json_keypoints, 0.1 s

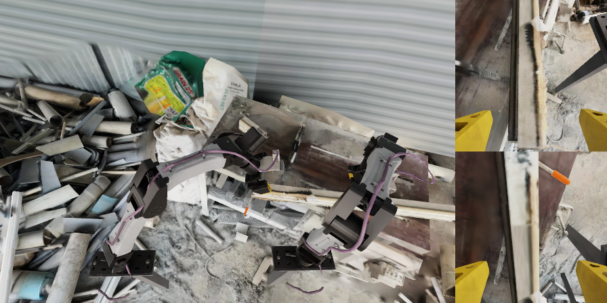R 185 -495 141, -3 -14 -99, -99 16 1, 78. L 238 -198 141, -12 -67 -74, -99 16 2, 77. Camera -162 -33 905, 56 -3 -83, -3 -100 1
{"right": {"points": [189.6, -478.2, 259.3, 233.6, -502.8, 139.9, 137.2, -487.0, 141.1]}, "left": {"points": [252.5, -118.0, 229.7, 189.8, -190.2, 142.3, 285.8, -205.8, 140.6]}}

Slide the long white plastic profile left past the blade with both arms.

{"right": {"points": [190.2, -478.0, 260.6, 235.6, -500.9, 141.4, 138.7, -486.5, 142.0]}, "left": {"points": [253.6, -113.8, 241.2, 192.3, -188.9, 155.0, 289.2, -203.8, 154.9]}}
